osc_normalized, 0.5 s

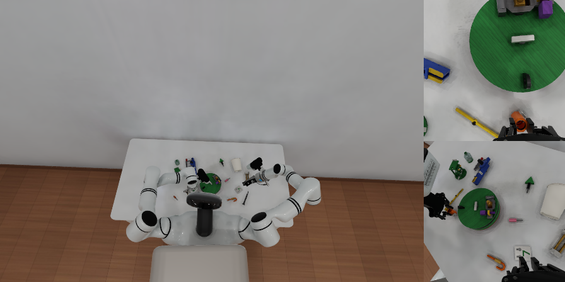R 326 -240 151, 10 44 -89, 68 -69 -26, 13. L 278 82 33, 0 0 -100, -83 -57 0, 22. Camera -149 -22 1473, 50 0 -86, 1 -100 1

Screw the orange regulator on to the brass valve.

[-0.018, 0.125, 0.097, 0.212, -0.058, 0.097, -0.13, 0.016, 0.001, 0.215, -0.065, 0.006, 0.023, 0.67]
